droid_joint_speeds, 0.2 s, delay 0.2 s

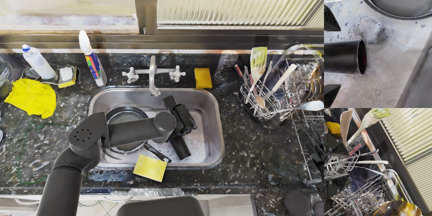R joints 47 -26 -72 -135 -97 42 -4, 355 -508 357, 97 -1 -26, -13 -89 -45, 35. L joints -76 4 -97 -78 162 -12 79, 433 -88 80, 5 3 -100, 42 -91 -1, 95. Camera 124 -2 1015, 44 -2 -90, -2 -100 1

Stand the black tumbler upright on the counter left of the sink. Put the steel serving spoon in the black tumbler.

[-0.27, -0.35, 0.48, 0.23, 0.17, -0.20, -0.22, 0.68, 0.12, -0.03, -0.06, 0.10, -0.03, 0.03, -0.14, 0.11]
